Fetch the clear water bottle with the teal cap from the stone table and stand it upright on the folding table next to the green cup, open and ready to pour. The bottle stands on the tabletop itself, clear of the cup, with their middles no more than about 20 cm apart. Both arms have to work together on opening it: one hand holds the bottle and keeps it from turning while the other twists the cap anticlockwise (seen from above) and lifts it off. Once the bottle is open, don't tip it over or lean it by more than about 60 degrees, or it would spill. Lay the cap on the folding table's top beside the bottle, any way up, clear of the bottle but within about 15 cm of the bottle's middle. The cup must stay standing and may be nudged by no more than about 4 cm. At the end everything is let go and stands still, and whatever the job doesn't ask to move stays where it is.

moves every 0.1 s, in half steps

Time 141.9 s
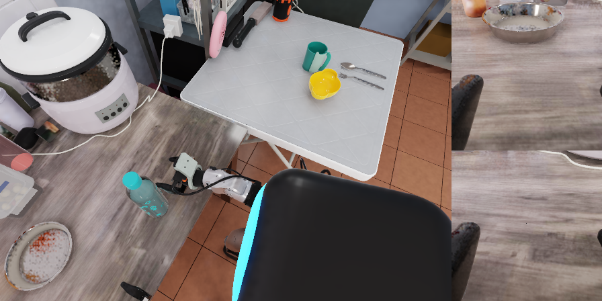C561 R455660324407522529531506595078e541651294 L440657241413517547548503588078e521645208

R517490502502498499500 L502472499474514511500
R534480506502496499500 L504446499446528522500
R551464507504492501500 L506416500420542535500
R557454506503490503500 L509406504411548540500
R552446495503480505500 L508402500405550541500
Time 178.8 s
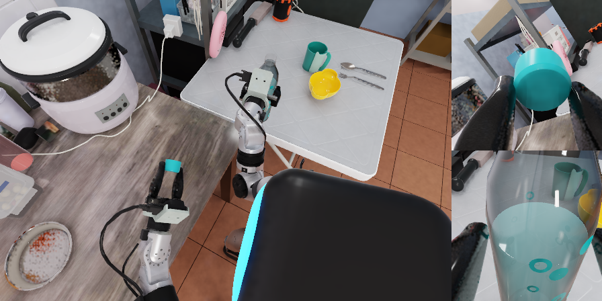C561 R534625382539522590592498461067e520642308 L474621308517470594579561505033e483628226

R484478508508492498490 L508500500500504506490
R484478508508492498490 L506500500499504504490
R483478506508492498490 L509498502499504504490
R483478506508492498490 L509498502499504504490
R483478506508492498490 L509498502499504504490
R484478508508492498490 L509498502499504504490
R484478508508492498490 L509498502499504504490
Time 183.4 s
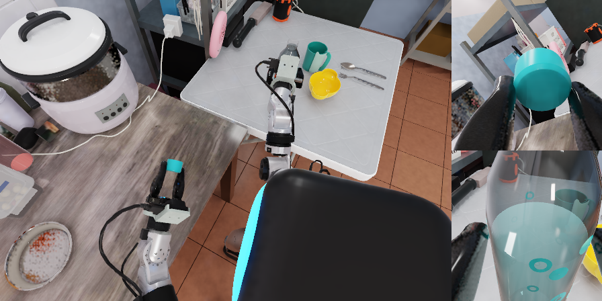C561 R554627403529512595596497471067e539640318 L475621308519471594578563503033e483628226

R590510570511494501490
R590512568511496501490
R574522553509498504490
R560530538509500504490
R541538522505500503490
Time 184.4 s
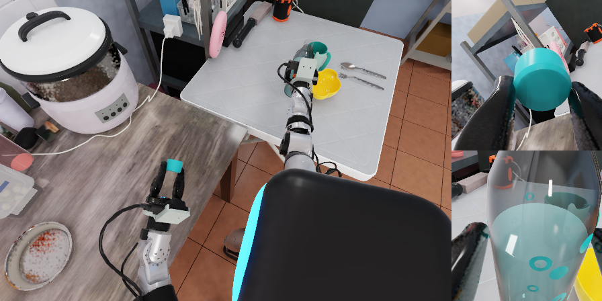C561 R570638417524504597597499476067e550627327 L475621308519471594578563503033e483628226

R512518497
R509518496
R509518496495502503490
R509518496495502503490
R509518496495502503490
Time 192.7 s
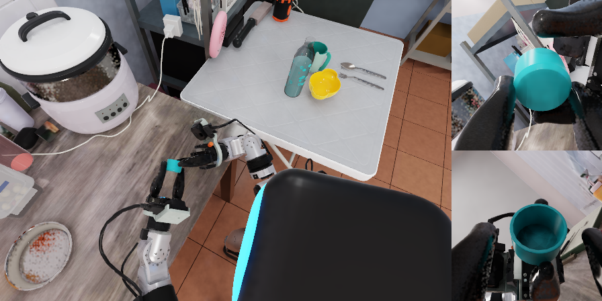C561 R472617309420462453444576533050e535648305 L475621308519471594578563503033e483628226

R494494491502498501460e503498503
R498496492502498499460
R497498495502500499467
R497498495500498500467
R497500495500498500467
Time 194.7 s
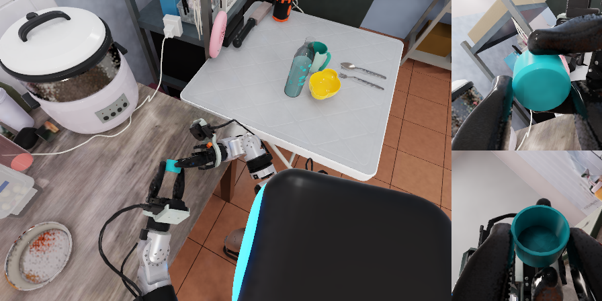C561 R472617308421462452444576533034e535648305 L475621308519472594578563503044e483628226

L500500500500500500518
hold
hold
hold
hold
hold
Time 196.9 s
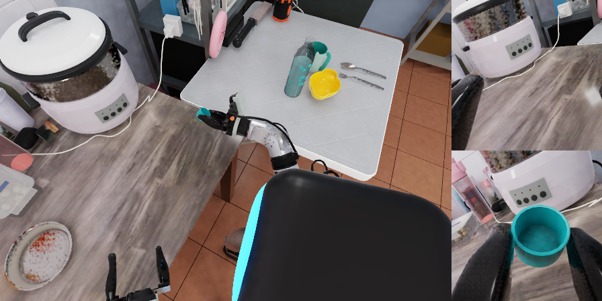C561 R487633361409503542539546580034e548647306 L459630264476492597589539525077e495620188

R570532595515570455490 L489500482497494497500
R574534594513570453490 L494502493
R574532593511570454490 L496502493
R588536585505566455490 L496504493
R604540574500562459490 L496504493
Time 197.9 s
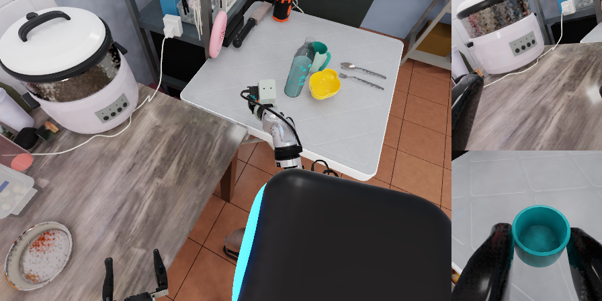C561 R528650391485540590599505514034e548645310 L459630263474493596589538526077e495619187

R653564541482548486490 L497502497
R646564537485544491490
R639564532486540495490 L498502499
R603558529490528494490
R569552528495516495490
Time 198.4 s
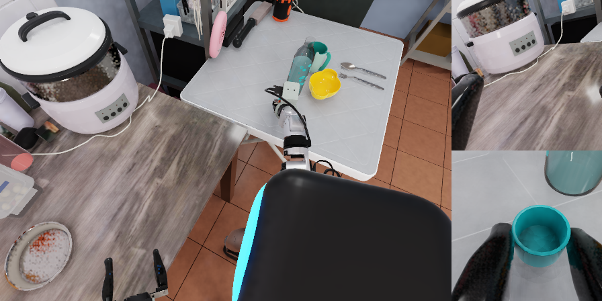C561 R557666400514552584598501483034e551641315 L459630263474493596589538526077e495619187

R539544523498508494490
R524536521501504496490
R516526512500500494490
R512518507502500493490
R512510505502498493490
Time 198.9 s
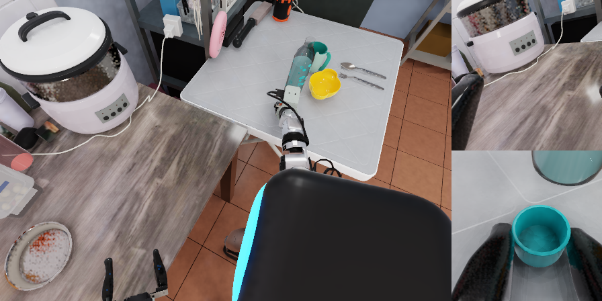C561 R560673403517552584598501480034e550638318 L459630263474493596589538526077e495619187

R511512501498500494490
R510512497497498495490
R509510494497500495490
R509510494494500493490
R509510494494500493490
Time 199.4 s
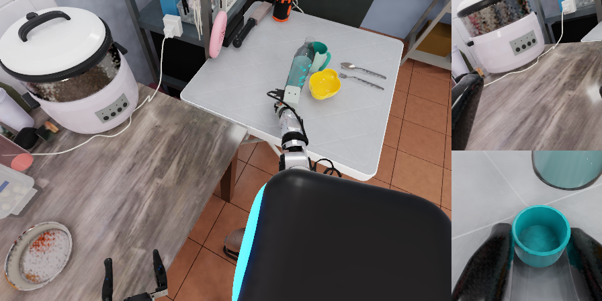C561 R561673404517550585598502480034e550638319 L459630262474493596589538527077e495619187

R508510492495498495490
R506510492495498495490
R509510494495498495490
R509510494495500495490
R509510494495500495490
R509510494495500495490
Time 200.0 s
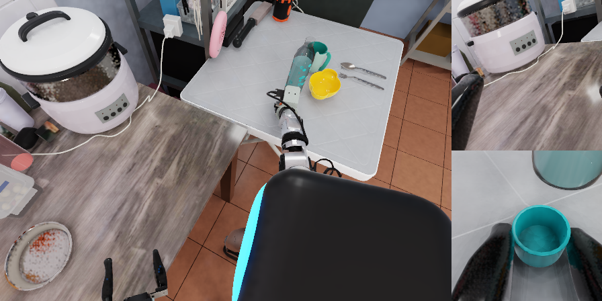C561 R560673404517550585598502480034e550638319 L458630262474493596589538527077e495619187

R509510494495498495490
R509510494495498495490
R509510494495500495490
R509510494495500495530
R509510494495500495530
R509508494497500495524
R508498500498498494506
R508496500
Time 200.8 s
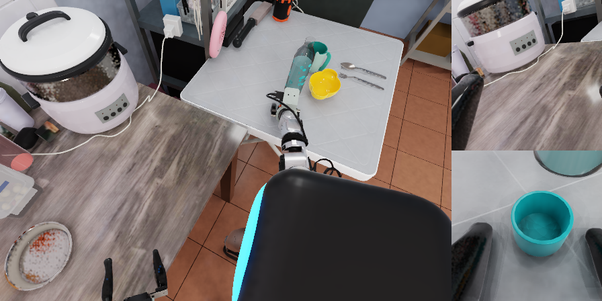C561 R560676403516553583598501480062e550638319 L458630262474493596589538527077e495619187

R509494502
R509492502
R508476498
R507460496
R504438484507500496500
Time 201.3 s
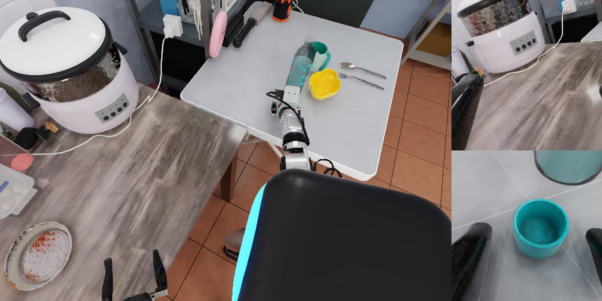C561 R560673402516553583598499482062e551639318 L458630262474493596589538527077e495619187

R502428475510502497500
R497412457520500497500
R496400445528500495500
R493394434531500494500
R493388432533500493500
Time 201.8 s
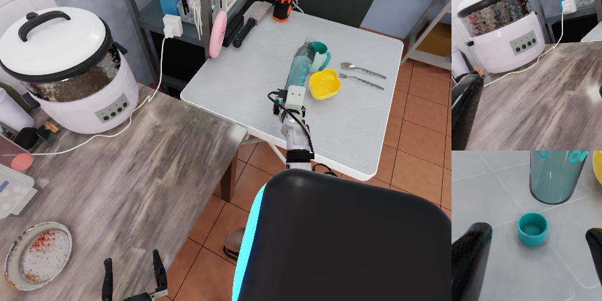C561 R559657392517541589598500481062e553646307 L458630262474493596589538527077e495619187

R495402439529500492500
R497420449525500493500
R501450471515500496500
R505478486507502496500
R507494496
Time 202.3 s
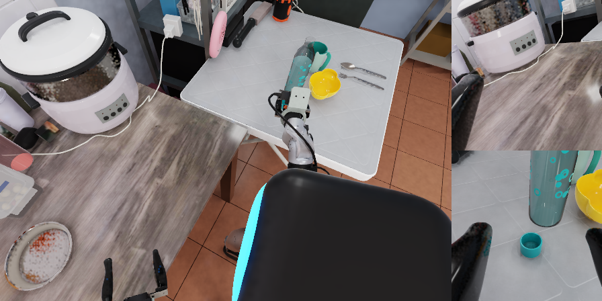C561 R557642383518526595598500481062e553649300 L458630262474493596589538527077e495619187

R507498496
R505498497
R505498497
R505500497
R505502497
R506502498
R506502498
R506500498
R506500498
R506500498
R506500498
R506500498
R506500498
R506500498
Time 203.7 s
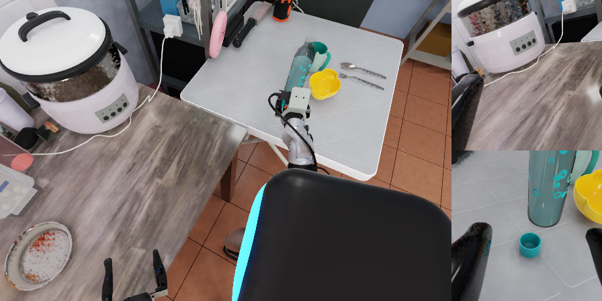C561 R557642383519526595598500481062e553649299 L458630262474493596589538527077e495619187

R506500498
R504500499
hold
hold
hold
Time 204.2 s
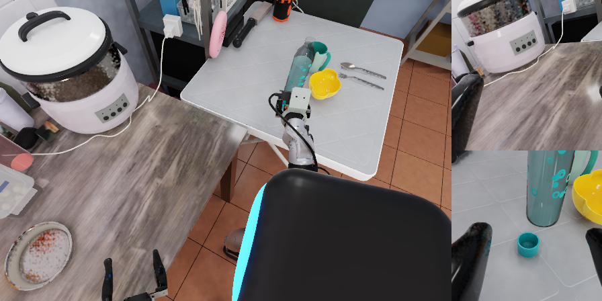C561 R557642383519526595598499481062e553649299 L458630262474493596589538527077e495619187

hold
hold
hold
hold
hold
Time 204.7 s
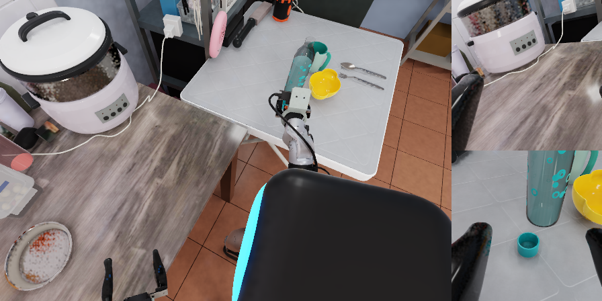C561 R557642383519526595598499481062e553649299 L458630262474493596589538527077e495619187

done
